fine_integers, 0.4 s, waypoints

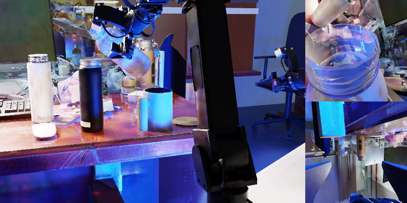R 238 -305 99, 97 -1 -24, 1 100 3, 88. L 494 99 225, 83 -1 -55, 46 -53 71, 72. Camera -253 729 296, 67 -71 -23, -73 -69 0
23846,-30504,9888,369,18107,205,8780,49428,9894,22536,21179,11689,11295,7159

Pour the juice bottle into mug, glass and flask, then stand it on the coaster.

23848,-30503,9911,368,18101,205,8780,47330,6464,23881,23128,8122,14675,3059
